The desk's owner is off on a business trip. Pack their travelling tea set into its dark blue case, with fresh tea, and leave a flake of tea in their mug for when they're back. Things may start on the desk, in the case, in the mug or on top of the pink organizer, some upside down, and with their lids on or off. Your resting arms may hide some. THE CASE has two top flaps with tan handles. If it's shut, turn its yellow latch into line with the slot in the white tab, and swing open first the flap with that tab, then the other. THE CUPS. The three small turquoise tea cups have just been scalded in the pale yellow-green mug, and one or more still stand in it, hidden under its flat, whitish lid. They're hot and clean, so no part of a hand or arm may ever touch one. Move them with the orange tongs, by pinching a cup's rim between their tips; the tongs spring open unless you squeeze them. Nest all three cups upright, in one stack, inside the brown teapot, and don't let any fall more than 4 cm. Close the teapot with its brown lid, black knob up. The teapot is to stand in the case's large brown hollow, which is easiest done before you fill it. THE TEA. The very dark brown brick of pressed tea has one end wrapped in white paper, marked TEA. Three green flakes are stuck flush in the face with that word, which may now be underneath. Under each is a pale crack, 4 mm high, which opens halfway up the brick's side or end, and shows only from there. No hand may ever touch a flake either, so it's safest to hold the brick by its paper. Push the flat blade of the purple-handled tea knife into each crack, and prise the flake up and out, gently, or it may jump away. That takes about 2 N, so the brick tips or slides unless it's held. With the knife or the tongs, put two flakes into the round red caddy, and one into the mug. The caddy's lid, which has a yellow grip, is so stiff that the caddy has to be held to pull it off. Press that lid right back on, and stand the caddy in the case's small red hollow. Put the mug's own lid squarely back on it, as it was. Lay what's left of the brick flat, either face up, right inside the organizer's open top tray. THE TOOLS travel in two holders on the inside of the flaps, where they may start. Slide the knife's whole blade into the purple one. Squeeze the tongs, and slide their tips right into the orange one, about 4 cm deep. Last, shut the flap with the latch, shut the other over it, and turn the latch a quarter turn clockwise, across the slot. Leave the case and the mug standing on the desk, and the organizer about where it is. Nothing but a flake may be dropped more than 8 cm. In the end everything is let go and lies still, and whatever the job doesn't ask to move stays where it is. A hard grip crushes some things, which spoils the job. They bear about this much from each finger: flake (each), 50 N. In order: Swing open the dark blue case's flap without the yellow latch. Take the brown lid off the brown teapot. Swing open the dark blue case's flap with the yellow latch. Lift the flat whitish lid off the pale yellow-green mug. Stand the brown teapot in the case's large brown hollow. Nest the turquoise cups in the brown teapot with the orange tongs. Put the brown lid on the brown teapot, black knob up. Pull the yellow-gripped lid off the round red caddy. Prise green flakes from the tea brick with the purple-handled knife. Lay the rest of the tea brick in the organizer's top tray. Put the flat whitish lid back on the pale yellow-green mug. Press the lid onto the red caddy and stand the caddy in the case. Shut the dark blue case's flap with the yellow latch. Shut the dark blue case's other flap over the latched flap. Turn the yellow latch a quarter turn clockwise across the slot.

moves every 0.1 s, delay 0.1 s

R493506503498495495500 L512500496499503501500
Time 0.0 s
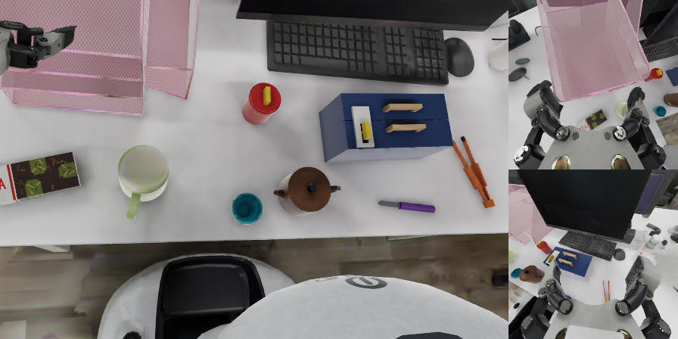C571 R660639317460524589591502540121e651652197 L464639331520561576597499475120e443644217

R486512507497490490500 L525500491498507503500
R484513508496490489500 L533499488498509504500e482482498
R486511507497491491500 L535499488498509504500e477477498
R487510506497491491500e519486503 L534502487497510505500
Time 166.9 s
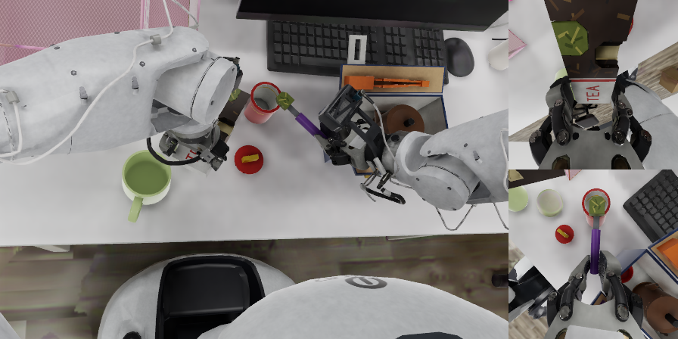C571 R578691317449575541563500578015e625563285 L524687302516598489586481453067e447601272

R502504501
hold
hold
hold
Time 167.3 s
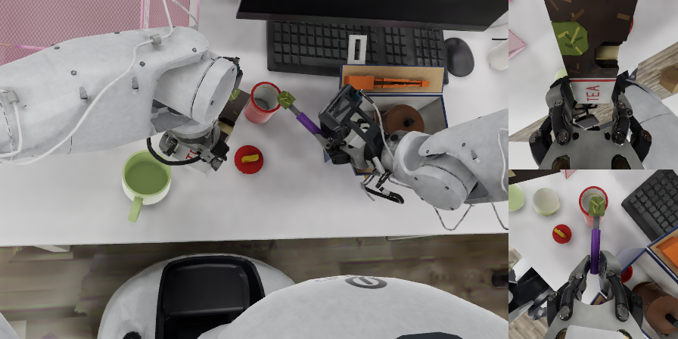C571 R578692318450576542564499577015e625564285 L524687302516598489586481453067e447601272

hold
R496502504
R493503508
R492503509
R494502505
R495501503501500499490
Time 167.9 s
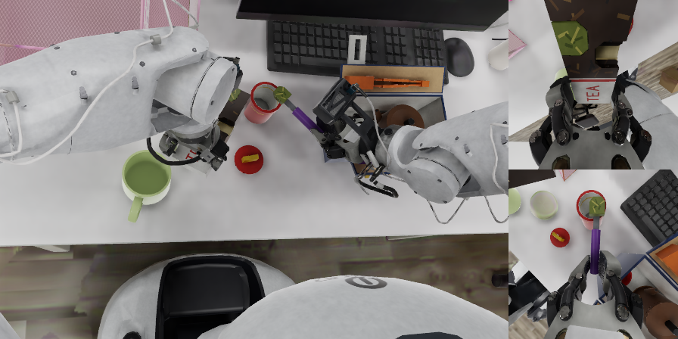C571 R577693320450576542564499577015e623565286 L524687302516598489586481453067e447601272

R494501504502500498490
R493501504502499497490
R494502504502500497490
R495501502505500493490
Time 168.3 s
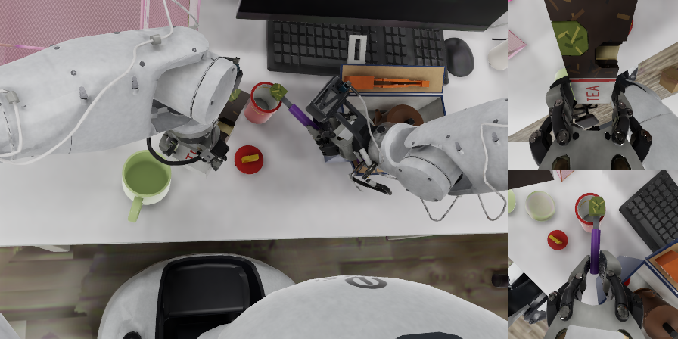C571 R575694322453576544564495577015e621565287 L524687302516598489586481453067e447601272

R497500500508499489490
R495500496508499489490
R496500497509499489490e484502501
R496500497509499488490
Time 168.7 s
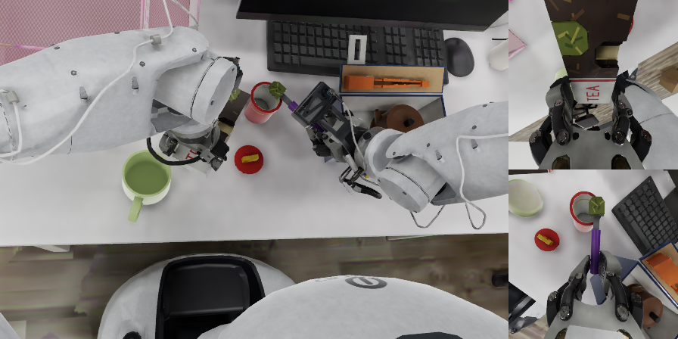C571 R575694324465577554562476575015e614565287 L524687302516598489586481453067e447601272

R496501495508499488490
R495501495508499489490
R496502496508499489490
R495502496504499494490
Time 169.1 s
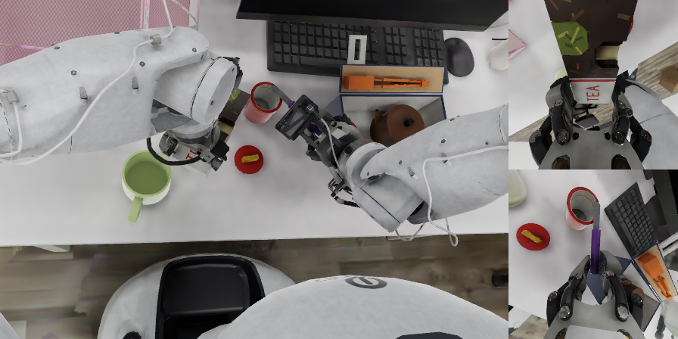C571 R575693324479574564556456570015e607567288 L524687302516598489586481453067e447601272

R495501496
hold
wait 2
L492500499501507501490
L485500498502514501490
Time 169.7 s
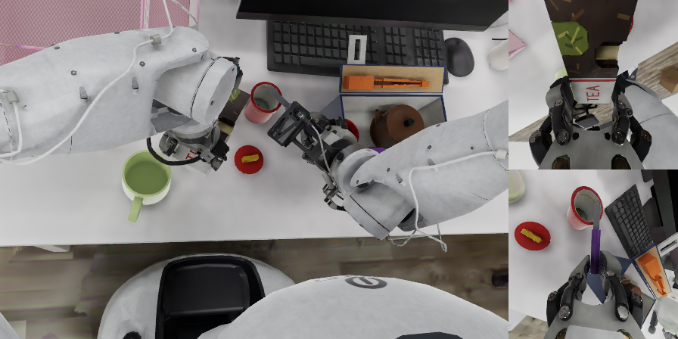C571 R574694323480573565554453569015e604569288 L523687302516598489585481451067e447600272

L479500498503517502490
Re491497497 L478500497504518502490
Re490497497 L481499497503516501490
L484499498502514501490
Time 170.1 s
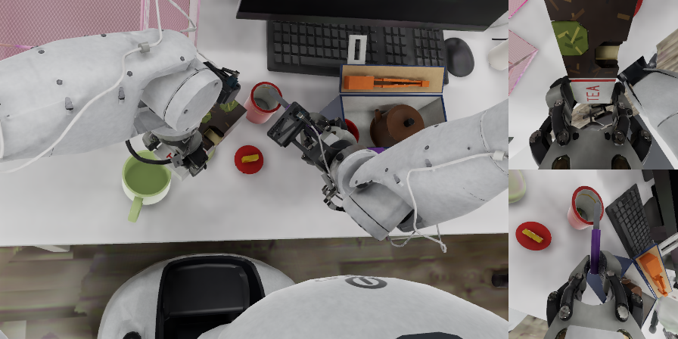C571 R574694322480573565554453569015e602568287 L516688301511599490571485431067e444597270

R495496491496495503490 L483500499503515502490
R489492482493490505490 L481500498503516502490
R488490480492489505490 L481500497502516502490
R488491480492489505490 L482499498502515501490
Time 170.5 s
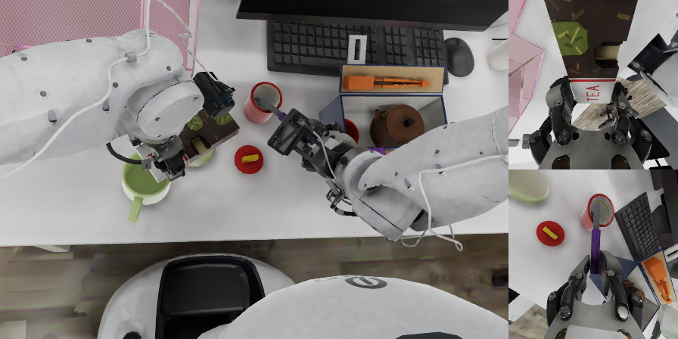C571 R570692317470576557549461578015e603564286 L509688300507599491553489416067e441595267

R489492480493489505490 L483500498503514501490
R489494480493490505490e509491496 L483500498503514501490
R487495477492489506490e510493497 L483500497503516501490
R484496474490487507490 L481500498503516501490
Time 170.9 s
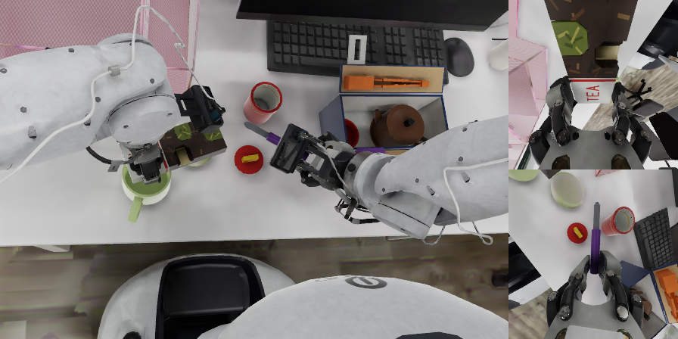C571 R564690307456579542537473589015e605559283 L501688299503600494533493406067e438593264

R483497473490486507490 L483501498502515501490
R484497475490487507490 L485501498502513501490
R491498487494493504490 L492500499502507500490
R492499490496495504490 L492500499502508500490
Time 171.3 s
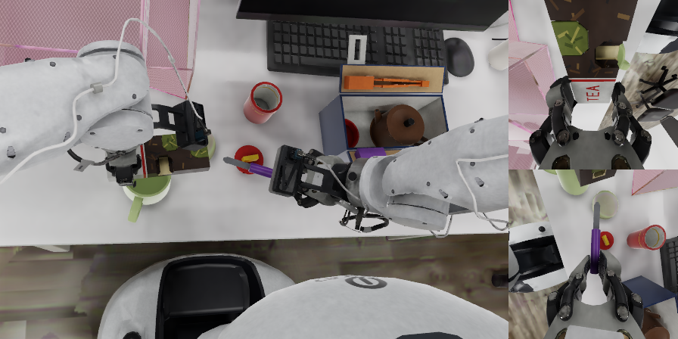C571 R557689295442579520520490597015e606558283 L495688298500600497514497401067e435592260

R488499485494493505490e503504503 L489501499502511501490
R489501484494493504490 L489501498501510501490
R492500491496496503490 L493501498501507500490
R491500496497498501490 L494501499501506500490
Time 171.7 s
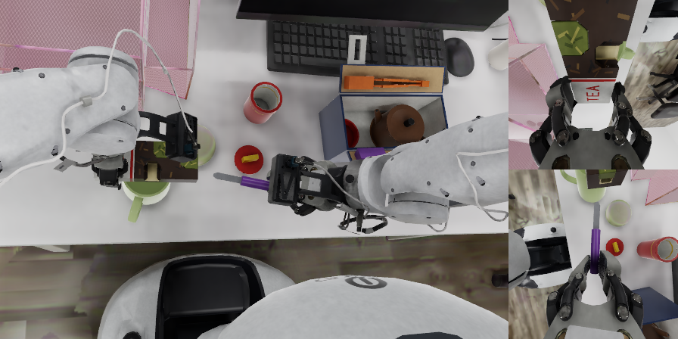C571 R553688290436577509511497599015e607559284 L491689298499600499500499400067e433592257

R489500499 L494501499501506500490
R489500499 L495500499501505500490
R492501498499500501490 L496500499501504500490
R493501499e500503502 L496500499501504500490
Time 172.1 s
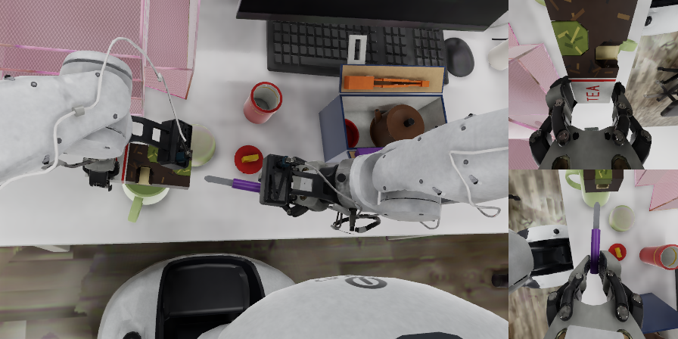C571 R549688289436576507509498600015e606560284 L488689297498600500492500400067e431592255

R493501500499499501490 L496500499501503500490
R493500500 L497500499501503500490
R493500499 L497500499500504500490
R495500498
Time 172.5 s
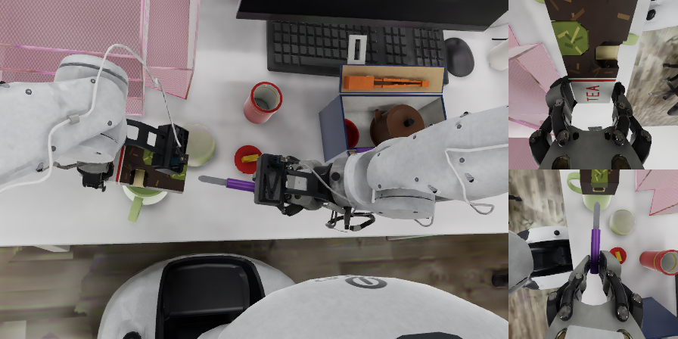C571 R547688289435576506508498600015e606561284 L487690297498600502487501401067e431592254

R498501499
hold
hold
hold
hold
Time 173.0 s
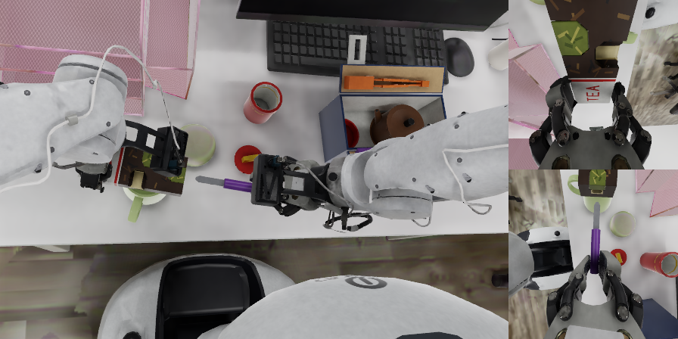C571 R546688289435576506508499600015e606561284 L487690297498600501486501401067e430592254

hold
hold
hold
hold
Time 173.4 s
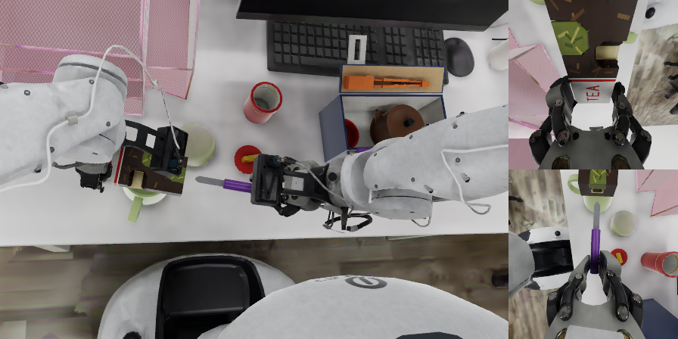C571 R546688289435576506508499600015e605561284 L487690297498600501486501401067e430591254

R495500500
R491501501
R489501501
R490501500500500501490
R492500500
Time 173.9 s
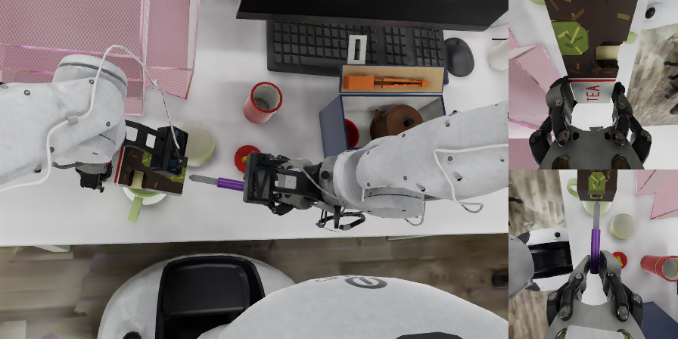C571 R543689290435576506508499600015e604561285 L487690297498600501486501401067e430591254

R494499500
R496498501
R498498500
R498498501
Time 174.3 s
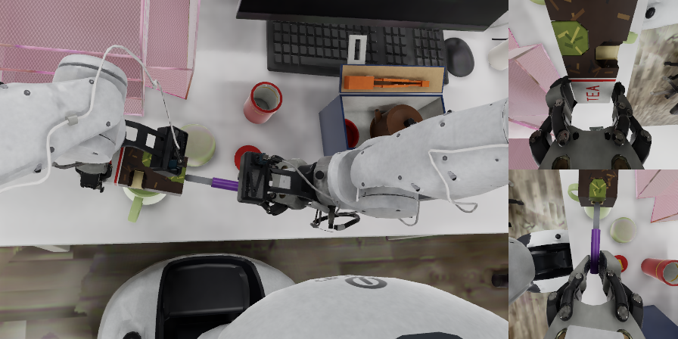C571 R541689289434575506508500600015e603562285 L487690297498600501486501401067e430591254

R497498501
R495499501
R493499501
R490499501e503503502
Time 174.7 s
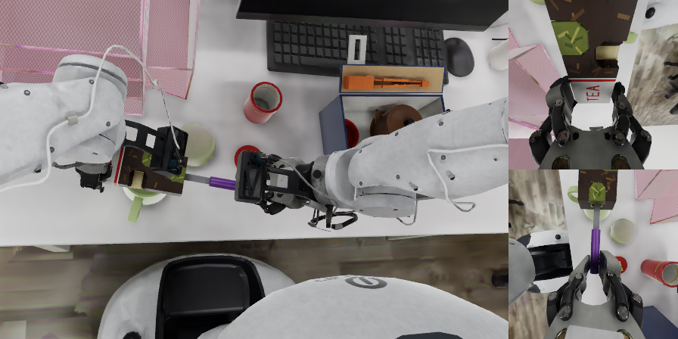C571 R540688290434575506509499600015e603562285 L487690297498600501486501401067e430591254

R490500501e503504503
R491499501
R495499501
R497499501500500503490
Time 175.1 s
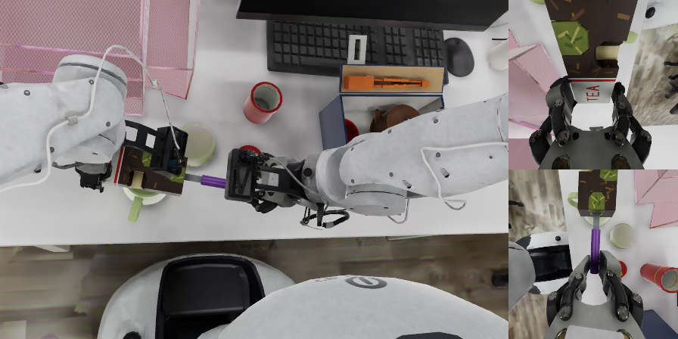C571 R536688290434575506508499600015e604563285 L487690297498600501486501401067e430591254

R498498500501500506490
R499495500501500504490
R501492499
R500493500
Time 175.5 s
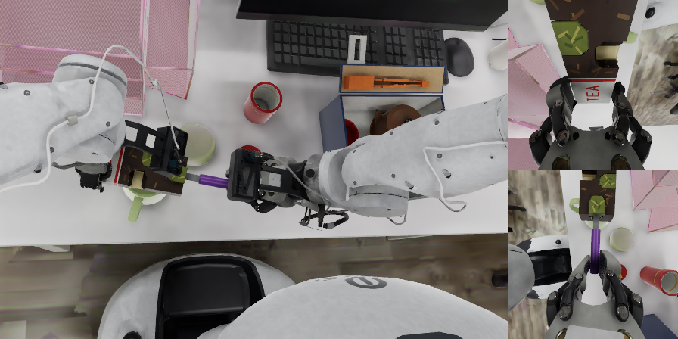C571 R536687290431572506508499600015e605564286 L487690297498600501486501401067e430591254

R500496501
hold
hold
R508498499
R516497498
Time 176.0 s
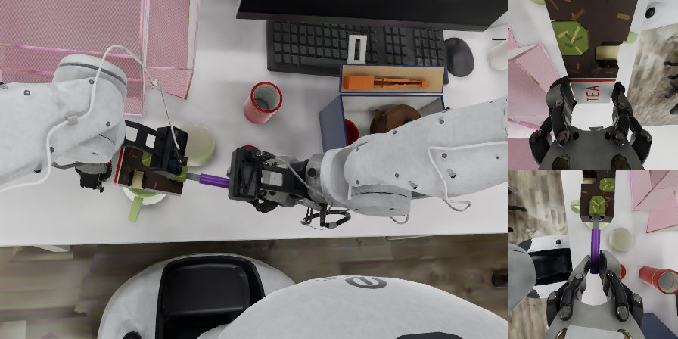C571 R536685290430572506508499600015e606562285 L487690297498600501486501401067e430591254

R524497502500503500490
R527497506500505500490
R529499515500509499490
R530500522500513498490
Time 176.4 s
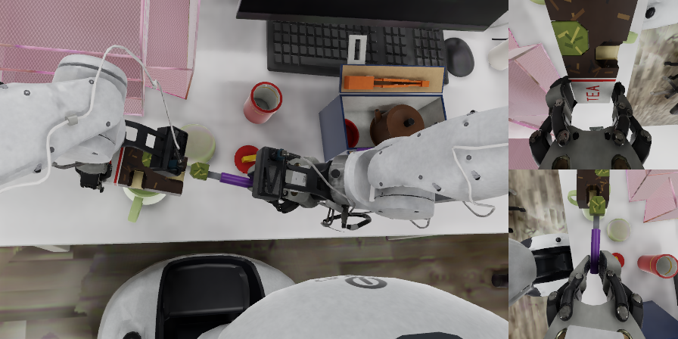C571 R545685291431572509513500599015e611561285 L487690297498600501486501401067e430591254

R520499517500509499490e521500499
R519500515500509500490e523502500
R524501520499512500490
R520502515499509499490
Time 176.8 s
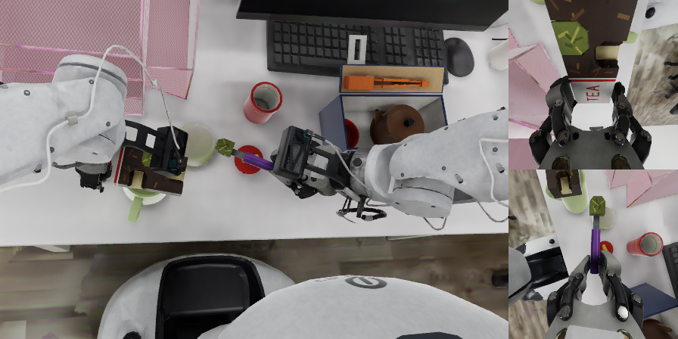C571 R555685299434573519528500596015e619560284 L487690297498600501486501401067e430591254

R520503516500509499490
R525504521500512499490
R520503517500510499490
R516503513500508499490e515504499
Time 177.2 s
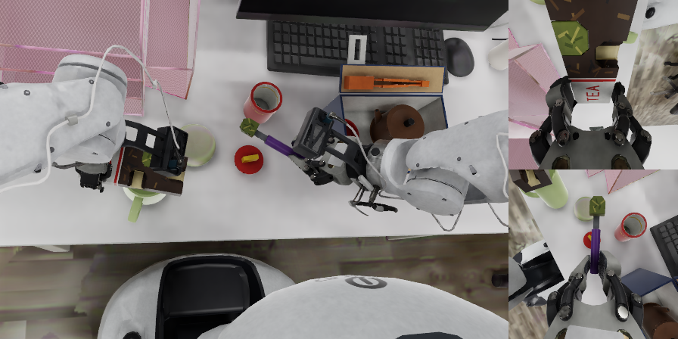C571 R564686306439574528542500591015e624561284 L487690297498600501486501401067e430591254

R518505514500508499490e517505499
R516505513500508500490
R512505510500506499490
R512505510499506499490
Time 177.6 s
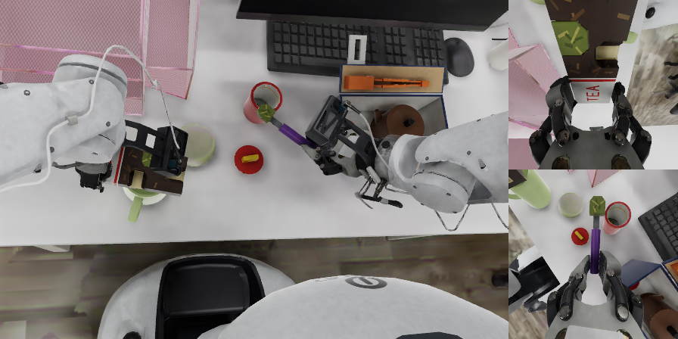C571 R570688311443574534551500586015e629562284 L487690297498600501486501401067e430591254

R514506511499507499490
R513506509500506500490
R507504504
R506503504500503500490
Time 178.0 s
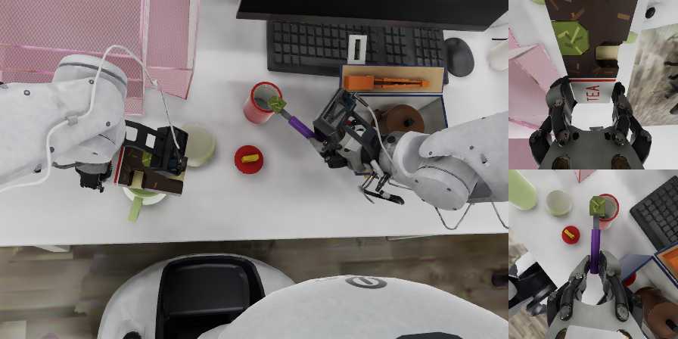C571 R574690315446575538558500582015e631564284 L487690297498600501486501401067e430591254

R506503505500503499490
R506504505500503499490
R506504504500503500490
R506504504500503500490
